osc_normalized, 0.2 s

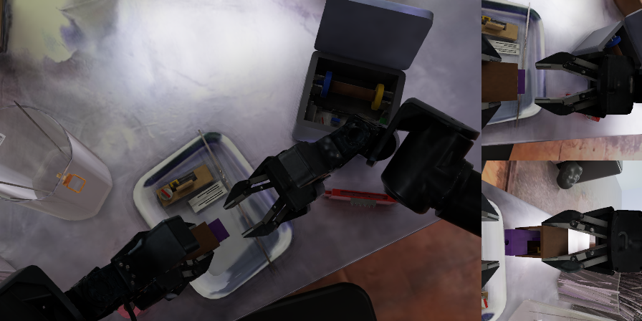R 289 0 148, -28 86 -43, 95 30 0, 41. L 265 78 175, 20 -61 -77, -95 -32 0, 37. Camera 206 25 1006, 19 -5 -98, -26 -97 0

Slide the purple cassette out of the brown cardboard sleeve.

[-0.013, 0.056, 0.002, 0.000, 0.000, 0.000, 0.21, 0.000, 0.000, 0.000, 0.000, 0.000, 0.000, 1.00]
